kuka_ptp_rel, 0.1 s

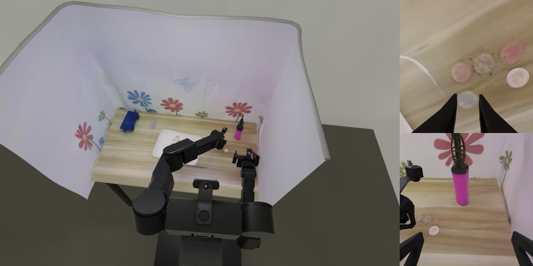R joints 2 5 -2 -113 -6 0 43, 443 -224 142, 93 2 -37, 1 -100 -2, 99. L joints 59 4 -81 48 65 23 -68, 535 -70 29, 13 -8 -99, -49 -87 1, 25. Camera -174 17 1329, 52 2 -85, 8 -100 2

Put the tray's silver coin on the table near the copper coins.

L: PTP_REL {A1 -0.05, A2 0.00, A3 0.00, A4 -0.16, A5 0.01, A6 -0.15, A7 0.16}
L: GRIP(20.7)
